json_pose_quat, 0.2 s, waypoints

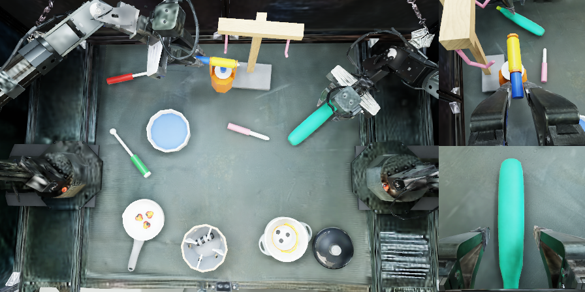R 185 -286 72, -35 40 -85, 75 66 1, 51. L 263 57 244, -10 -78 -62, -99 12 1, 13. Camera -3 -5 843, 11 3 -99, 1 -100 -3
{"right": {"position": [0.185, -0.286, 0.072], "rotation": [0.250, -0.394, -0.877, -0.116], "gripper": 0.051}, "left": {"position": [0.263, 0.057, 0.244], "rotation": [0.328, 0.598, -0.674, 0.286], "gripper": 0.013}}

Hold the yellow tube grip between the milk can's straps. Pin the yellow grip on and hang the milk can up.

{"right": {"rotation": [0.248, -0.396, -0.877, -0.114], "gripper": 0.052}, "left": {"position": [0.265, 0.054, 0.250], "rotation": [0.334, 0.598, -0.668, 0.292], "gripper": 0.000}}
